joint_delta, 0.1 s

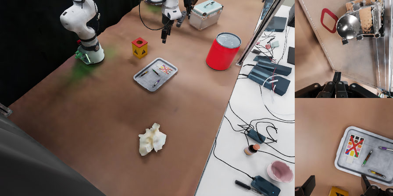R joints 2 2 24 -127 -1 128 18, 479 -292 223, 0 0 -100, 15 -99 0, 87. L joints 49 29 -54 -152 -137 149 102, 418 350 43, 52 -62 -59, 37 -46 81, 0. Camera 841 -1129 868, -29 48 -83, 86 52 0

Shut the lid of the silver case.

R500500500500500500500501 L479514509523490512503501
